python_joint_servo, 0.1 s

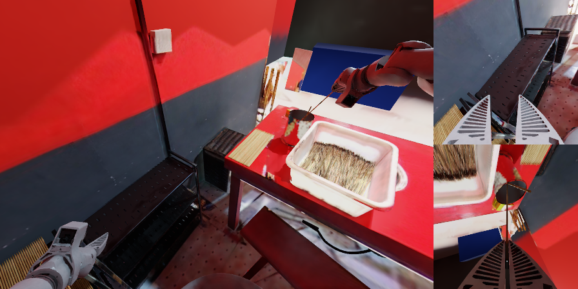R joints -5 -59 -22 -86 -75 36 48, 786 -483 359, 85 -19 -50, 39 86 33, 3. L joints 115 16 -25 -155 -18 50 10, 306 417 62, 69 25 -68, 4 -95 -31, 54. Base. Camera 55 26 642, 78 0 -63, 0 -100 0
right.servo_j([-0.082, -1.028, -0.380, -1.509, -1.312, 0.637, 0.846])
right.gripper.move(0.003)
left.servo_j([2.008, 0.279, -0.432, -2.714, -0.311, 0.875, 0.166])
left.gripper.move(0.054)
base.move(0.000, 0.000, 0.000)

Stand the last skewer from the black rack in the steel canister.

right.servo_j([-0.079, -0.955, -0.456, -1.411, -1.386, 0.579, 0.791])
right.gripper.move(0.000)
left.gripper.move(0.055)
